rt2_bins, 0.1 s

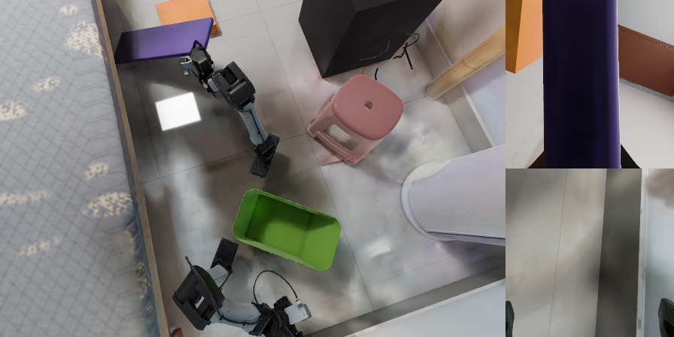R 344 -318 203, 69 1 -73, 59 -58 56, 94. L -459 597 250, -60 78 -17, -36 -8 93, 24. Camera 47 -11 1180, -7 18 -98, 93 36 0

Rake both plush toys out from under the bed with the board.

0 128 128 128 128 128 128 9 122 123 119 128 129 129 255
